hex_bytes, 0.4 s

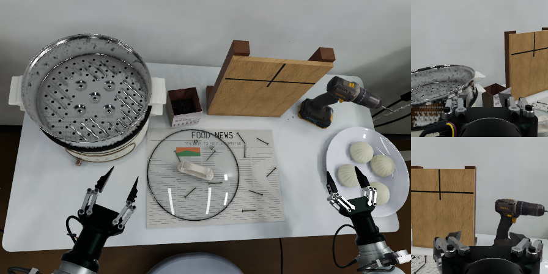R 507 684 179, -19 8 98, 98 0 20, 90. L -60 630 130, 31 22 93, 94 6 -33, 56. Camera 864, 17 92 34, 98 -18 0

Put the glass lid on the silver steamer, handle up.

8008008008008008000008BA95193E4B66C07F9622
